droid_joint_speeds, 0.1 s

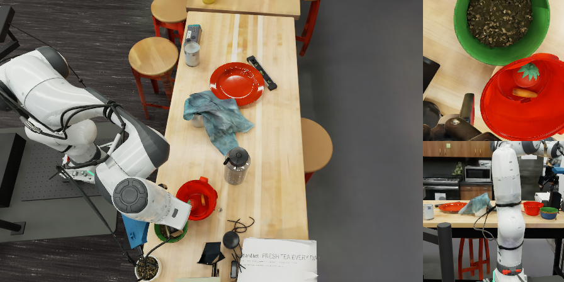R joints -100 -7 53 -108 16 105 -69, 426 -348 183, 13 11 -98, -31 95 6, 87. Camera 527 -544 1040, 3 45 -89, 100 -8 0

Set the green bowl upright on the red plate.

[0.02, -0.02, -0.02, -0.02, -0.14, -0.01, 0.15, 0.00]
